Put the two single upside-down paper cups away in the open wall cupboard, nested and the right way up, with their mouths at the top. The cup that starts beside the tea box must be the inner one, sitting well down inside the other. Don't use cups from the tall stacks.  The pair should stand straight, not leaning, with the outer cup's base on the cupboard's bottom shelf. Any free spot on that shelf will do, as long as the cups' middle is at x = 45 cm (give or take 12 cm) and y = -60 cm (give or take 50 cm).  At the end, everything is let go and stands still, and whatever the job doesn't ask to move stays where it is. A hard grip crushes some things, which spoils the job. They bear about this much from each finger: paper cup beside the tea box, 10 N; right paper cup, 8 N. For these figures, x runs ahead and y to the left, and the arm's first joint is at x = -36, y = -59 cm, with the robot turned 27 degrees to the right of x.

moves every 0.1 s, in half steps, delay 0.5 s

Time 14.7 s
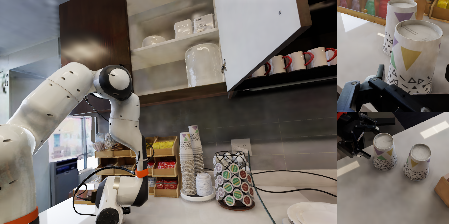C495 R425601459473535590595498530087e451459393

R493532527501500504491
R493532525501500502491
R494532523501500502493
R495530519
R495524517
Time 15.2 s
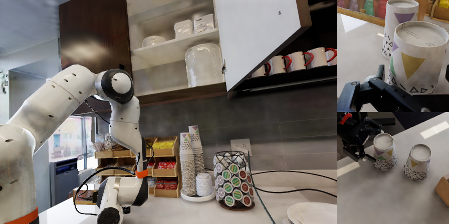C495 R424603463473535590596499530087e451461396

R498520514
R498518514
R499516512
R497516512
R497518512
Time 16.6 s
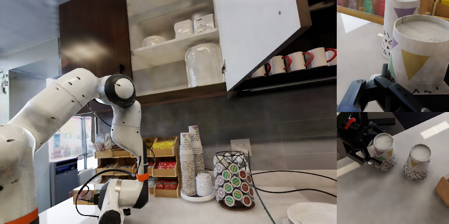C495 R424606465472535590595500530078e452465398

R498508506
R498508506
R498508506
R498508506
R498508506
R498508506
R501508504
R502506501
R504502499
R504500499
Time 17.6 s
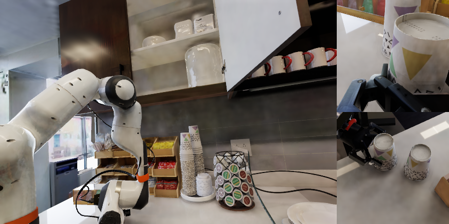C495 R423607466472534590595500530078e452466398

R504498499
R505498497
R505498497
R503498497
R503498497
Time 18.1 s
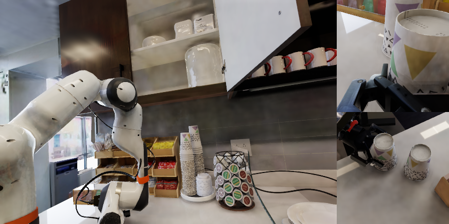C495 R423608467472534590595500530078e453467399

R503498497
R505496497
R505498497
R505500497
R503502497
R503502497
R503504497
R503504497
R503504497
R503502497
R503502497
R505500497
R505500497
R505498497
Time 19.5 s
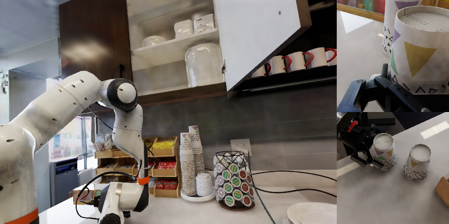C495 R423609466472534590595500530078e454468399

R505498497
R503498497
R503498497
R503498497
R503498497
R503498497
R503498497
R503498497
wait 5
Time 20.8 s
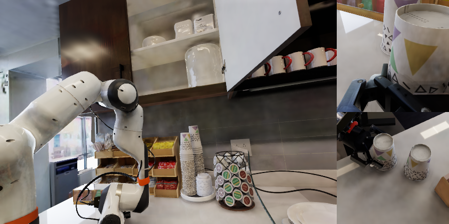C495 R423609466472534590596500529078e454468399

R496500499
R496502499
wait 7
R498502499
hold
hold
hold
hold
hold
R502502501
hold
hold
hold
hold
hold
hold
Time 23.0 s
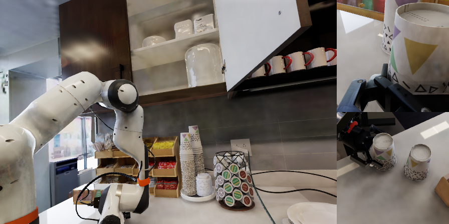C495 R423610466472534590595500530078e454468398

R502504501
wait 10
R502476501
R502452501
R500404500
R500356500
R497318497
R494344492
R492340483494502500500
R492386477492504500500
R490422476493504502500
R492454477494504500500
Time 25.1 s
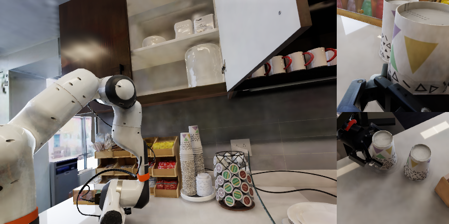C495 R424603468472532590595499530078e451463397

R491474479493504502500
R492484483493504502500
R494486486493504502500
R495484488495504503500
R495484488495504503500
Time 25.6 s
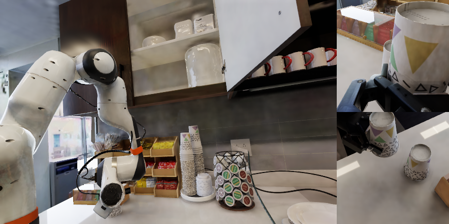C495 R424582469471532590595498531078e437445389

R495482488495504503500
R495482488495504503500
R497482489495504503500
R497482489496504501500
R497482489496504501500
R497482489496504501500
R497482489496504501500
R486470515496504501500
R475458539
R469450558
R461456572
R461464582
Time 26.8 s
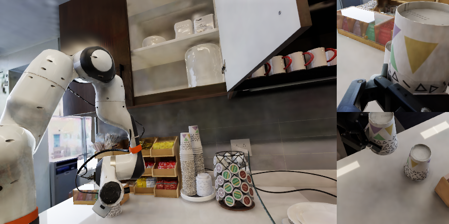C495 R424582467471533590595499531078e436443388

R463474581
R464486585
R466496586499500502500
R472514577
R475532568
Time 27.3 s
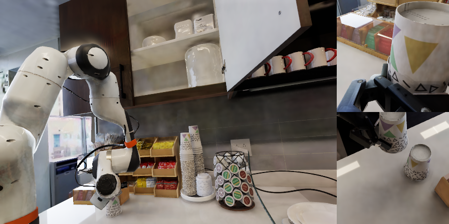C495 R420577475473533590596499529078e430440388

R484552550
R490564535
R497578524
R502588517
R505596514
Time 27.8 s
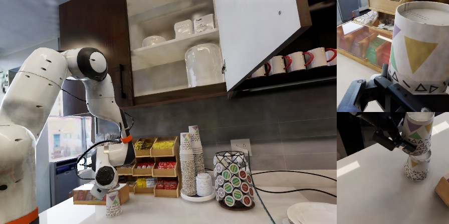C495 R413573488472533590595499530078e427440392

R503596513
R502576515
R500568515
R500558515505500497500
R498548514505500497500
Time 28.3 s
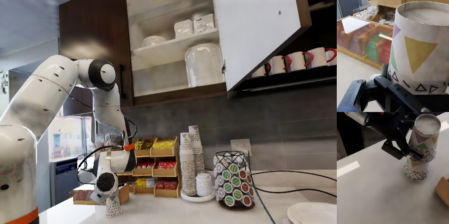C495 R411582492472534590595501530078e432447399

R499542512505498497500
R499538512505498497500
R499534510507498498500
R497528510507498498500
R496528507507498498510
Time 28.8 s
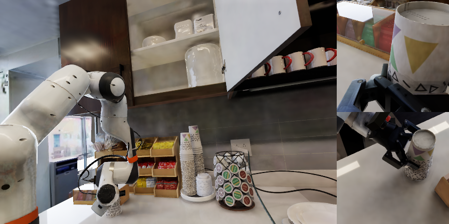C495 R412595492472535589596502529078e438457405

R496528507505498497510
R496528507505498497507
R496522507505498497500
R496516507505498497500
R496512505505498497500
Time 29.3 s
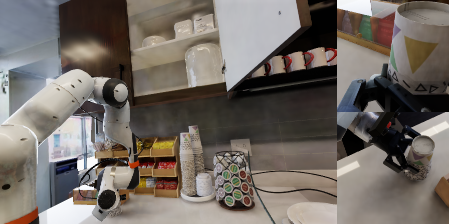C495 R412600493473535590596502528079e441462408

R496510505505498497500
R496508505505498497500
R496508505505498497500
R496508505505498497500
R496508505505498497500
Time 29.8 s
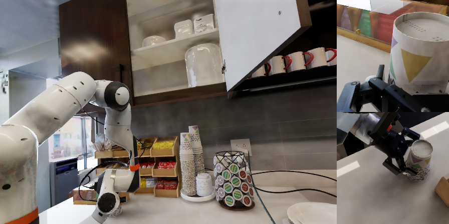C495 R412602493473535590596502528087e441464409

R498508506505498497500
R497508503505498497500
R498508501
R499506502
hold
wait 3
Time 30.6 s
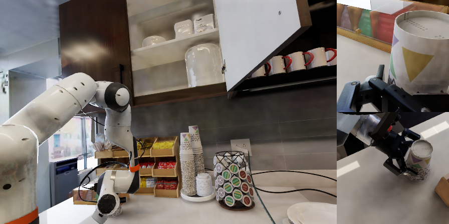C495 R412603494473534590596501528087e441465410

hold
hold
hold
hold
hold
hold
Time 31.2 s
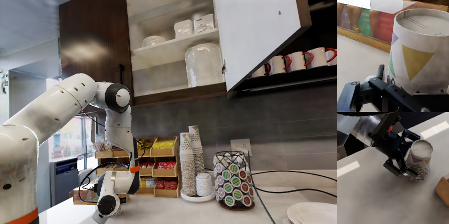C495 R412603494473534590596500528087e441466410

hold
R503494497
R508490494498500499500
R508490494498500499491
R508490494498500501491
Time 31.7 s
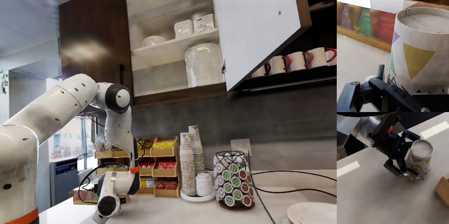C495 R412604494473533590596500529087e442466410

R505490495498500501493
R505488497
R505488497
R505488497
R505488497
R505488497
R505490497
